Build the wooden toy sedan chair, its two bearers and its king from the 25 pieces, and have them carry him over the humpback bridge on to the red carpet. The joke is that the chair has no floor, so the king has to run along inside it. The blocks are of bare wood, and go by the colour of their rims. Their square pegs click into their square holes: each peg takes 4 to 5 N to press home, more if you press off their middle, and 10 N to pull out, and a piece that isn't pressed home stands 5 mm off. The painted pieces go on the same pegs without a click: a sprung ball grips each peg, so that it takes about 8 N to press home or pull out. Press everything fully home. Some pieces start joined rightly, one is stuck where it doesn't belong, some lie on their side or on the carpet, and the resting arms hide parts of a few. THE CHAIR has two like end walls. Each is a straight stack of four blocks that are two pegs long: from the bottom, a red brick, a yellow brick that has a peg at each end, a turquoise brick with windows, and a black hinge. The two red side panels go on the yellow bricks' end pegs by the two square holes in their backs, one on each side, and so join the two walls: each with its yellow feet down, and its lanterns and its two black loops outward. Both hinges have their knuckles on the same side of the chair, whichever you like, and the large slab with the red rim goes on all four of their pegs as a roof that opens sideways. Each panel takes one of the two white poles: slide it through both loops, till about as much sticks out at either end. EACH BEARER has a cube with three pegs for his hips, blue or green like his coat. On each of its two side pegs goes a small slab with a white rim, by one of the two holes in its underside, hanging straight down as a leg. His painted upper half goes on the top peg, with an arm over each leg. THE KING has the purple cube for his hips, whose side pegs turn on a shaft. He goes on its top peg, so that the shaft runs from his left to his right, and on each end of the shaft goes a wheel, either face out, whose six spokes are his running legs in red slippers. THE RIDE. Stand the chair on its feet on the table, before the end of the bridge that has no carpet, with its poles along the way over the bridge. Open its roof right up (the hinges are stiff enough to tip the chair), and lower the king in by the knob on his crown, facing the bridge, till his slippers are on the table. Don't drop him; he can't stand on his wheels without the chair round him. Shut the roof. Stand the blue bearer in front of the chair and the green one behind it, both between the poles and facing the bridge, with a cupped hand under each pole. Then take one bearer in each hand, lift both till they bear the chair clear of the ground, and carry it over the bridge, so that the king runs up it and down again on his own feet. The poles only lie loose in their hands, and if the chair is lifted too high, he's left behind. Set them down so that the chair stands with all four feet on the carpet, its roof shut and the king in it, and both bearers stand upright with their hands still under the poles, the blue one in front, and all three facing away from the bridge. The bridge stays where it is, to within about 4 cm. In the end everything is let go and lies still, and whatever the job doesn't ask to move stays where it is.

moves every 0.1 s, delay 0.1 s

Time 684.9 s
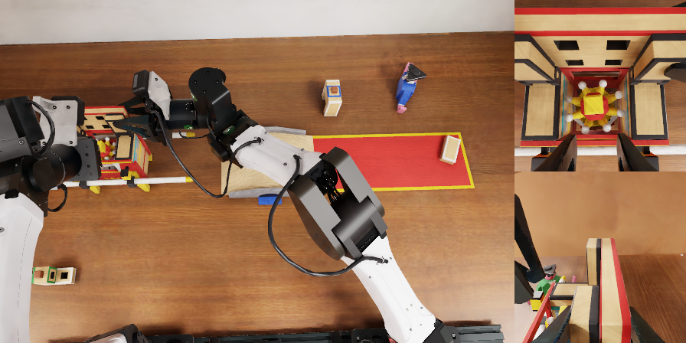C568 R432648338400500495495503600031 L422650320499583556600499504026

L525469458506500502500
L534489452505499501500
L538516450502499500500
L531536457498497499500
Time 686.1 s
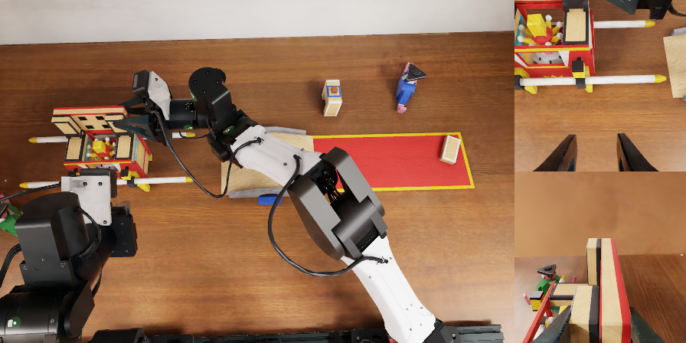C568 R432648338400500495495503600031 L440647294499573569600499503026

L499515499496498500500
L499515499496498501500
L499515498496498501500
L499515498496498501500
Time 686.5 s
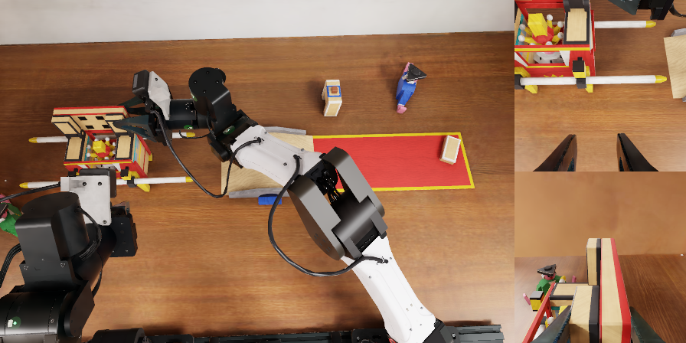C568 R432648338400500495495503600031 L440647294499573569600499503026

L499515499496498500500
L499515499496498500500
L499515498496498500500
L499515498496498500500
L499515499496498500500
L499515499496498500500
L499521498494498501500
L499527497492497501500
L499526497493497501500
L498521498494497501500
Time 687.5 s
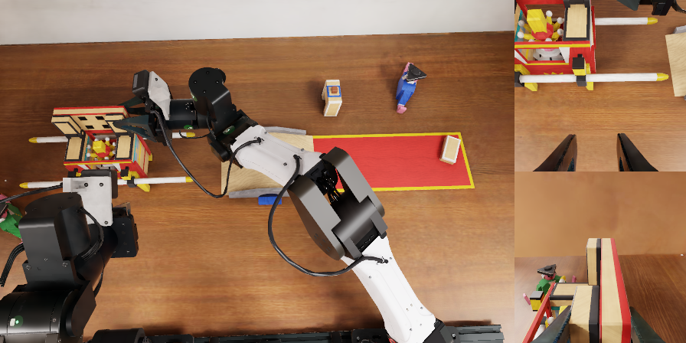C568 R432648338400500495495503600031 L440648294498574568600499504026

L498512499497498501500
L499505500499499500500
L499505500
L500507500
L500507500
L500507500
L500507500
L500507500
L500507500
L499507500
L499506500
L499506500
L499505500
L499505500
L499505500
L500505500
L500505499
L499506499
L499506499
L499506499
L500506499
L500506499
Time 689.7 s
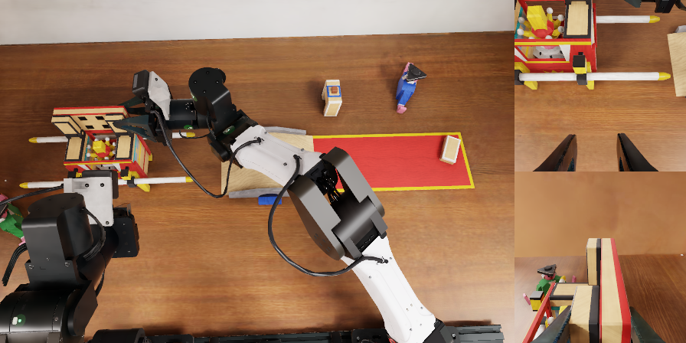C568 R432648338400500495495503600031 L440649294498574568600499505026

L499505499
L499504499
L500504499
R500503497507500500490 L500504499
R501506495513500499490 L500504499
R501506493519500500490 L500504499
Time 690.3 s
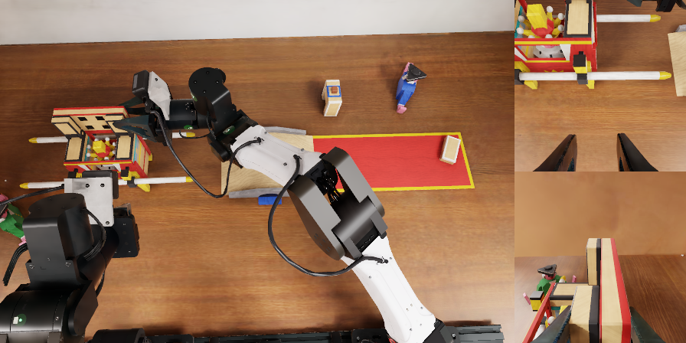C568 R432648338400500494494502600031 L440649294497574567600499505026

R502505493524502500490 L500504499
R502507493526502500490 L500504499
R502507492527502500490 L500504499
R502508492527502500490 L500504499
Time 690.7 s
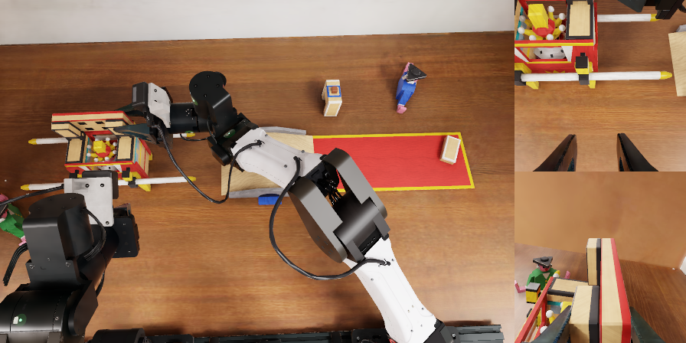C568 R432648335400500493493481598031 L440649294497574567600499505026

R501509492527502500490 L500503500
R501509493526502500490
R501510493526502500490
R501511493526502500490
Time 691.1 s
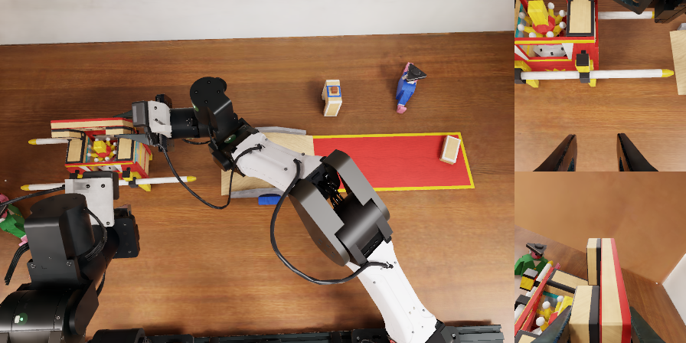C568 R433648332400500493493458590031 L440650294497574567600499505026

R501512493527503499490
R500513493527503499490
R500514493526503500490
R501509496520502500490
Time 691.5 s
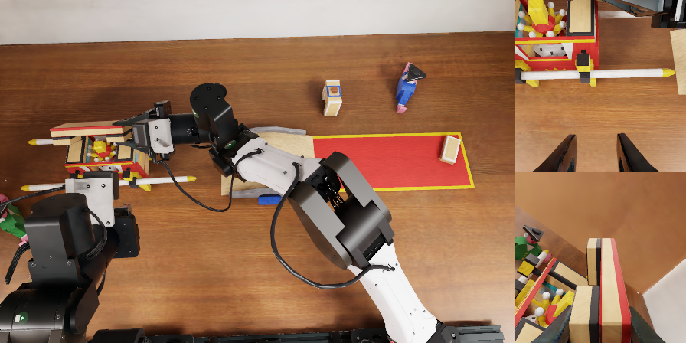C568 R433649330400500493494436577031 L440650294497575567600499505026

R500504498513503500490
R500503500507503500490
R500503501504503500490
R500503501503503500490
